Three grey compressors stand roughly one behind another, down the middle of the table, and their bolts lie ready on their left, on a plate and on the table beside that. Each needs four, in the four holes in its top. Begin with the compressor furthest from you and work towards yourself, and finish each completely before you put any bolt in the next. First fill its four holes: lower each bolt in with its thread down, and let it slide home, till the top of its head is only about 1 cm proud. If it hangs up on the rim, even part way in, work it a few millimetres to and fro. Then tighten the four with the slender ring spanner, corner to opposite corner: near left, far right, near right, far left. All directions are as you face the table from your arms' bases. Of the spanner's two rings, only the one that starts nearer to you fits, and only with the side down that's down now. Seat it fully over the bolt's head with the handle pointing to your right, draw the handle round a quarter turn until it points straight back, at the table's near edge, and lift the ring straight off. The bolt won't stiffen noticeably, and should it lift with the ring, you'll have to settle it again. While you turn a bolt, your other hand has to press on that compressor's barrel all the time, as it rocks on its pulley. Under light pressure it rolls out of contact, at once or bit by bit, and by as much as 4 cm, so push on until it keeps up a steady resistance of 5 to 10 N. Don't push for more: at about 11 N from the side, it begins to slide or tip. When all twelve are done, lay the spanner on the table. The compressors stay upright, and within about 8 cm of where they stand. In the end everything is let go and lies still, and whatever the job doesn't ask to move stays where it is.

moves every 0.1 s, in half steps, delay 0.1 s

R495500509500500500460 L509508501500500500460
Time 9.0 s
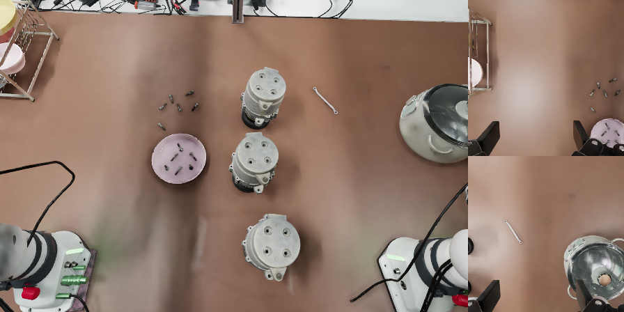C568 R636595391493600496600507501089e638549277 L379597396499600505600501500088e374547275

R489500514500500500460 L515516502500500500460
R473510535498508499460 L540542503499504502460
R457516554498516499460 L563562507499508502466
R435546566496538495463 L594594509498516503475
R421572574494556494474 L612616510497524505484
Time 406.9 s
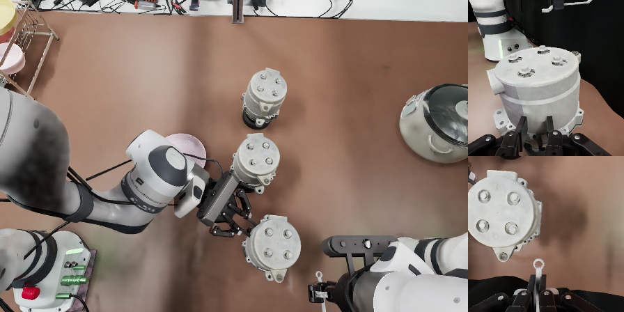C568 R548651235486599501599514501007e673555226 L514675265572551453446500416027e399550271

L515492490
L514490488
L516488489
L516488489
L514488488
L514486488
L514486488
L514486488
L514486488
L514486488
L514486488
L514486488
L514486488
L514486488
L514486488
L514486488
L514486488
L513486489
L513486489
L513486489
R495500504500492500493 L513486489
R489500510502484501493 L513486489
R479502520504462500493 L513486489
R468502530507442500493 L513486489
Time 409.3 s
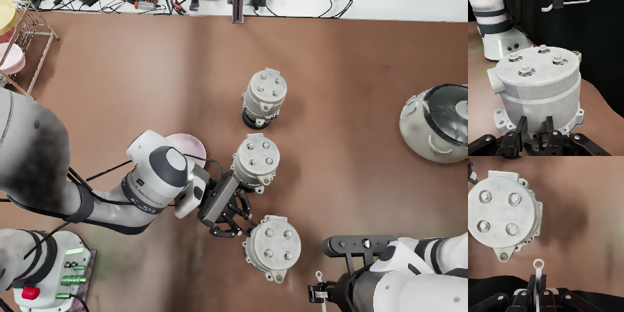C568 R547651236486599501599513504007e672555226 L514675265572551453446500416027e399550271

R459504534510424499493 L513486489
R452506534510412499493 L513486489
R449508531511404497493 L513486489
R449510528511400497493 L513486489
R450510526511400497493 L513486489
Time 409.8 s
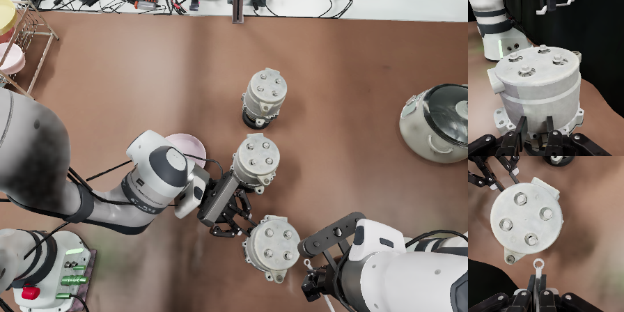C568 R544651242486599502586511549007e668552230 L514675265572551453446500416027e399550271

R450512526511400497493 L513486489
R449512528511400497493 L513486489
R448514530511398497493 L513486489
R449516528510406499493 L513486489
R451518529510414499493 L513486489
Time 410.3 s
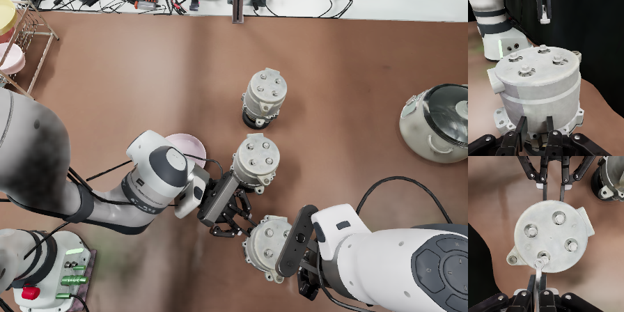C568 R538652248487599501543504590007e660548237 L514675265572551453446500416027e399550271

R455520525509428501493 L512486488
R457522521507438500493 L512486488
R464522514506452501493 L512486488
R468520511504464500493 L512486488
R474516508503474502493 L512486488
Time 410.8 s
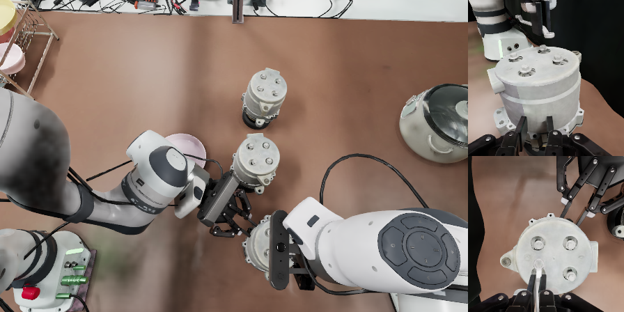C568 R534655251488599500506500600007e653545241 L514675265572551453446500416027e399550271

R478512506503480502493 L512486488
R479508504503486502493 L511486490
R479506504502488504493 L511486490
R479506504501490503493 L511486490
R481506505501492503493 L511486490
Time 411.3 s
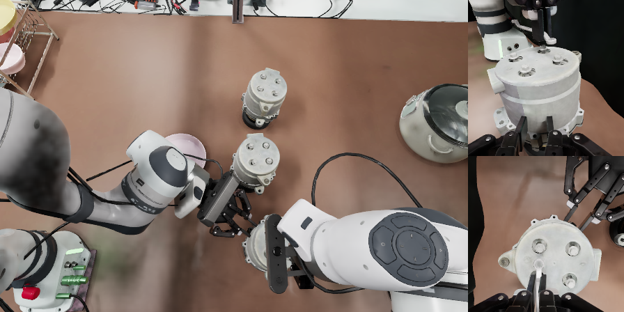C568 R533656252489599500499500600007e651545242 L514675265572551453446500416027e399550271

R481506505501494503493 L511486490
R481504505501494503493 L511486490
R482504503501494503493 L511486490
R482504503501494503493 L511486490
R482504503501494503493 L511486490
R482504503501494503493 L511486490
R482504503501494503493 L511486490
R484504504502494501493 L511486490
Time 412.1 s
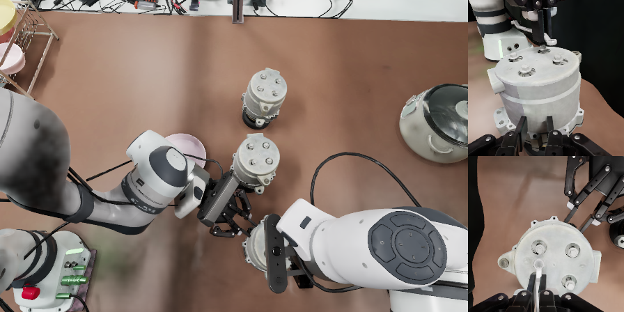C568 R533657252488599500498500600007e651545242 L514675265572551453446500416027e399550271

R489504503 L511486490
R492502502 L511486490
R495500501 L508486491
L508486491
L508486491
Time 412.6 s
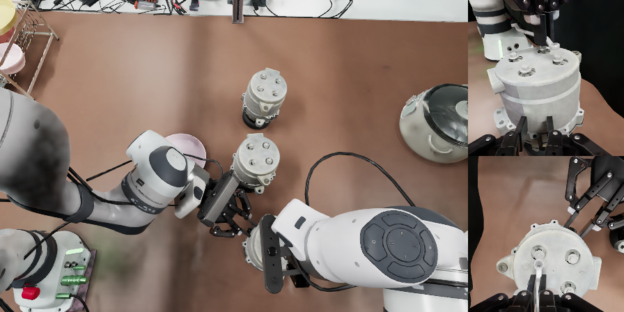C568 R531657252488599500496499600007e649544243 L514675265572551453446500416027e399550271

L508486491
L508486491
L508486491
L508486491
R496504500 L508486491
R493510500 L508486491
R489514498 L508486491
R488516500 L508486491
R487518499 L508486491
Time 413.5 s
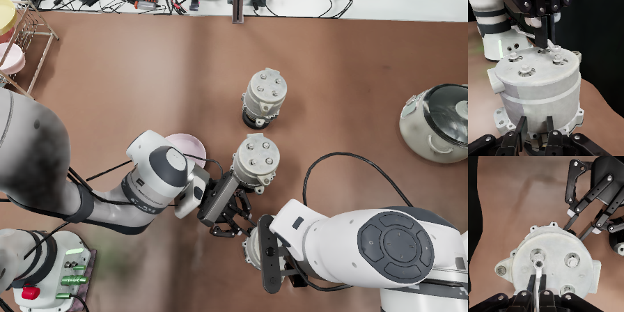C568 R530658252488599501495499600007e648544243 L514675265572551453446500416027e399550271

R487514499 L508486491
R491510499 L508486491
R497510498 L508486491
R501510498 L508486491
R501510498 L508486491
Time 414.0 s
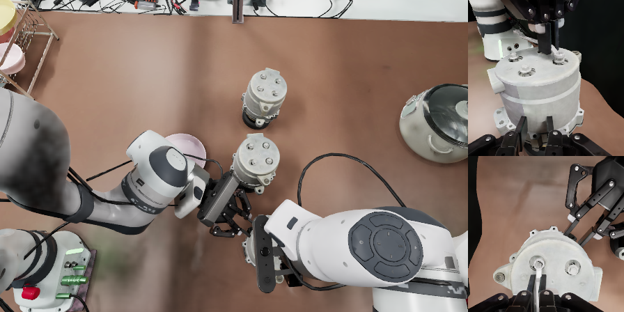C568 R528659252487599500495499600007e645544243 L514675265572551453446500416027e399550271

R503510499 L508486491
R503510499 L507486492
R503510499 L507486492
R503510499 L507486492
R503510499 L505486491
R503510499 L505486491
R508508498 L505486491
R512508495 L505486491
R518508492 L505486491
R524508491 L505486491
R527508490 L505486491
R527510490 L507486492
R527510490 L507486492
R520510493 L507486492
R515510495 L507486492
R512510495 L507486492
R511510497 L509486493
R509510496 L509486493
R509510496 L509486493
R509510496 L509486493
R509510496 L510486492
R509510496 L510486492
R509510496 L509486493
R508510498 L509486493
R510510499 L506486494
R510510499 L508486495
R511508497 L509486493
R513508494 L509486493
R517508491 L509486493
R522508490 L509486493
R525508489 L508486495
R526510492 L508486495
R526510492 L508486495
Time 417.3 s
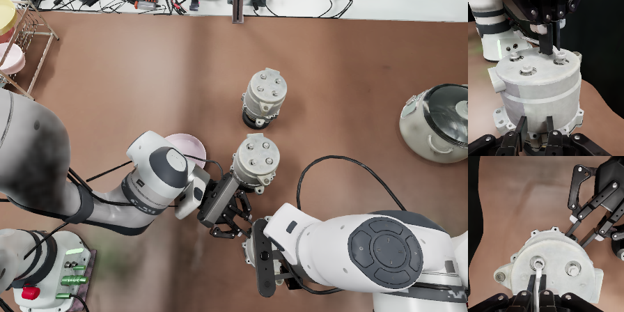C568 R528659251487599501494498600007e645544243 L515675264572551453445500416027e399550270

R519510495 L509486496
R513508498 L508486498
R510508499 L508486498
R507510500 L508486498
R507510500 L508486498
R507510500 L509486496
R507510500 L508486498
R507510500 L508486498
R507510500 L508486498
R507510500 L506486497
R507510500 L506486497
R507510500 L506486497
R507510500 L505486499
R507506500 L505486499
R509502501 L505486499
R510496499 L505486499
R510490499 L505486499
R510484499 L505486499
R512480500 L504486498
R512474500 L503486499
R513468498501504498493 L503486499
R513472498503504499493 L503486499
R513476498504506500493 L503486499
R513480498505506499493 L503486499
R513484501505506499493 L503486499
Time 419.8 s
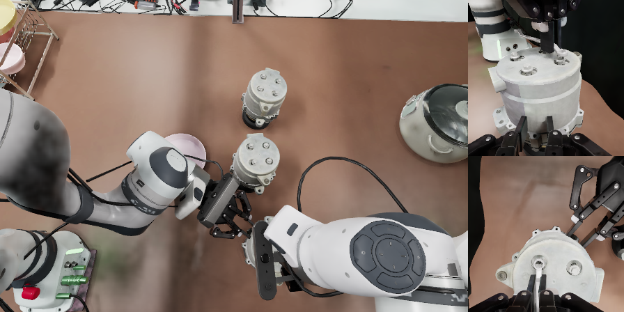C568 R528659250487599501493498600007e645544243 L515675264572551453445500416027e399550270

R514484504504506500493 L503486499
R513484505503506499493 L503486499
R514484508503506499493 L503486499
R514484508503506499493 L503486499
R512484507503506499493 L503486499
R513484505503506499493 L503486499
R513484505503506499493 L503486499
R513484505503506499493 L503486499
R513484505503506499493 L503486499
R513484505503506499493 L503486499
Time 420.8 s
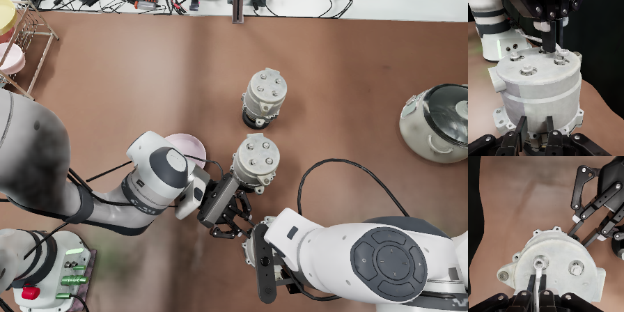C568 R528659250487599502494497600007e645544242 L515675264572551453445500416027e399550270

R513484505 L503486499
R510486503 L503486499
R508490502 L503486499
R505496503 L504486498
R505500503 L504486498
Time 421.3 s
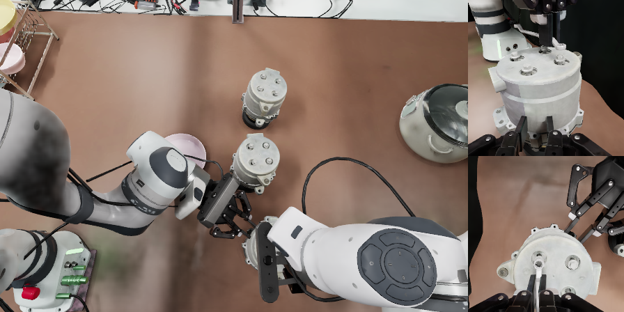C568 R529657250488599503496496600007e647544242 L515675264572551453445500416027e399550270

R503500502 L504486498
R504500500 L505486499
R504500500 L505486499
R504500500 L505486499
R504500500 L505486499
R504500500 L505486499
L505486499
L505486499
L505486499
L505486499
L505486499
L505486499
L505486499
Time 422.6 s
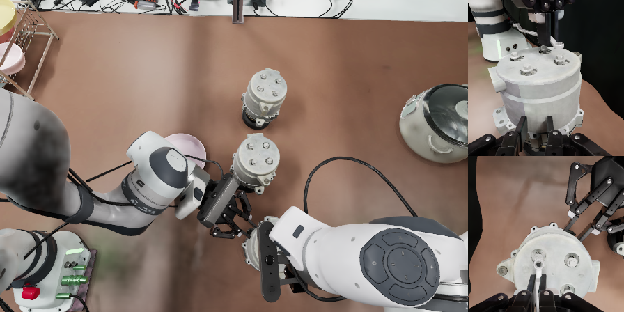C568 R530657251488599504496496600007e648544241 L515675264572551453445500416027e399550270

L505486499
R498506499 L505486499
R497512498 L505486499
R497518498 L505486499
R492522498 L505486499
R489524498 L506486497
R485522498 L506486497
R482518499 L506486497
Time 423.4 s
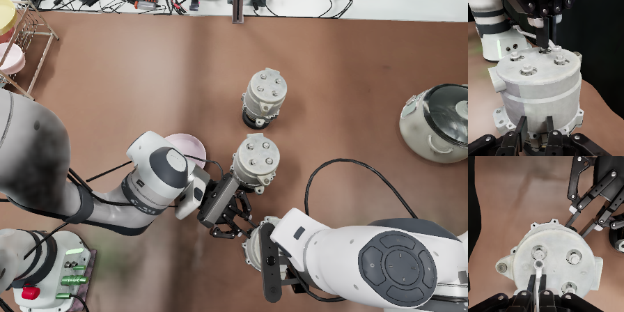C568 R531659250489599504496496600007e648544241 L515675264572551453445500416027e399550270

R482514499 L506486497
R481512501 L506486497
R481510501 L506486497
R481510501 L506486497
R482510499 L506486497
R482508499 L506486497
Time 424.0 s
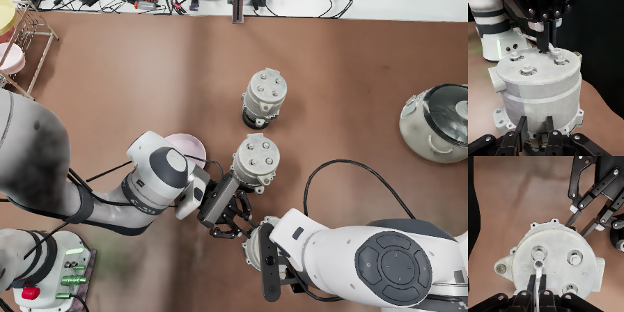C568 R531660250489599504496496600007e647544241 L515675264572551453445500416027e399550270

R487508499 L506486497
R488508500 L506486497
R488508500 L506486497
R488508500 L506486497
R488508500 L506486497
R488508500 L506486497
R491508499 L506486497
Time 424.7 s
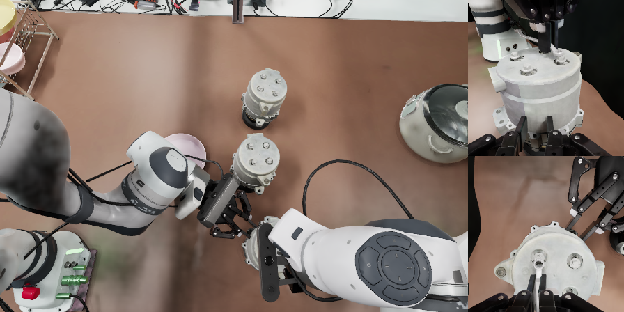C568 R530660250488599504496496600007e646544241 L515675264572551453445500416027e399550270

R494508499 L506486497
R496508500 L506486497
R496508500 L508486498
R498508499 L508486498
R498508499 L508486498
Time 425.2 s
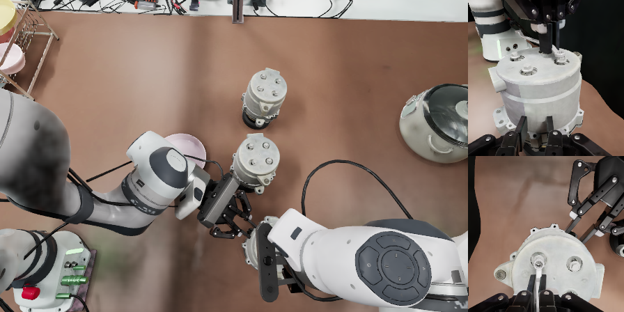C568 R529660250487599504496496600007e646544242 L515675264572551453445500416027e399550270

R500508500 L509486496
R500508500 L509486496
R494506499 L509486496
R489504496 L509486496
R482504494 L509486496
R476498493 L508486498
R480496495 L508486498
R483498497 L508486498
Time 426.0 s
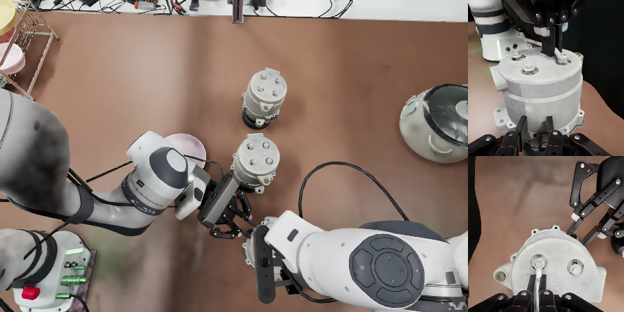C568 R528660250488599504496496600008e644544242 L515675264572551453445500416027e399550270

R484496500 L508486498
R491498504 L507486500
R497500505 L507486500
R499500506 L507486500
R500500507 L508486498
R500502507 L508486498
R500502507 L508486498
R500502507 L508486498
R500502507 L508486498
R500502507 L508486498
R500502507 L508486498
R500502507 L508486498
R500502507 L508486498
R500502507 L508486498
R502502501501510498493 L508486498
R500504496504520498493 L510486499
R501504491501536498493 L510486499
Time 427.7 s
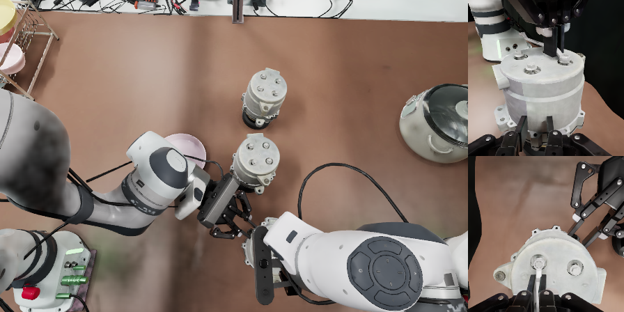C568 R528661249488599504498495600007e644544241 L515675264572551453445500416027e399550270

R502504489497550501493 L508486498
R500504488493564500493 L508486498
R501504487490572501493 L508486498
R499502486489578503493 L508486498
R499502486487580502493 L507486500
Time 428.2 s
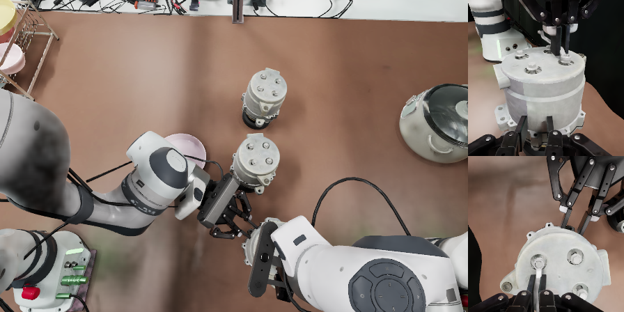C568 R527661247488599507532497595007e643544239 L514675264572551453445500416027e399550270

R497502485487582502493 L508486498
R496502486485582503493 L508486498
R494502487485582503493 L508486498
R493500489485582503493 L508486498
R493500489486584501493 L509486496
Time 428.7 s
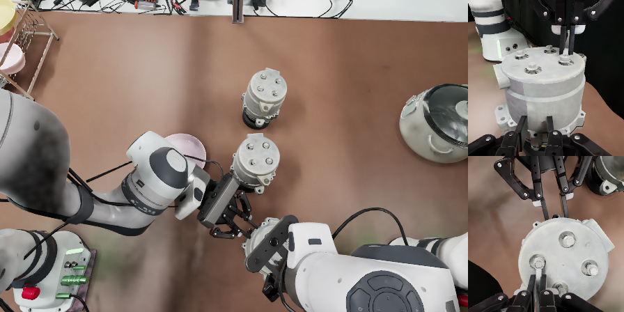C568 R526661244487599508574505567007e642544236 L515675264572551453445500416027e399550270

R492500490486584501493 L509486496
R492500490486578501493 L511486497
R493500491486574501493 L511486497
R496500495487564499493 L511486497
R499500495488554497493 L510488494
